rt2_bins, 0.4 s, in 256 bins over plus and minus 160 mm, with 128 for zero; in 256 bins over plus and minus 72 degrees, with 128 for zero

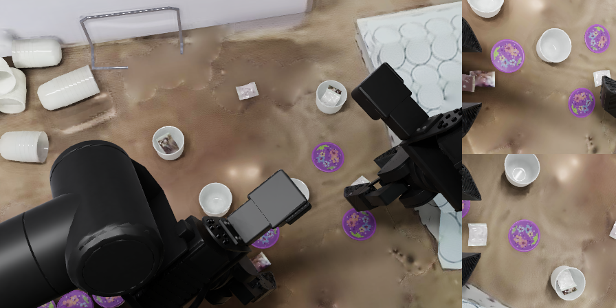R 400 -181 65, 28 18 -94, 54 -84 0, 57. L 322 3 59, 16 -34 -93, -91 -42 -1, 56. Camera 157 61 828, 38 -8 -92, -19 -98 0

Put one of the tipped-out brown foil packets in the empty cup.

0 131 127 130 128 127 129 119 121 133 125 131 130 128 122
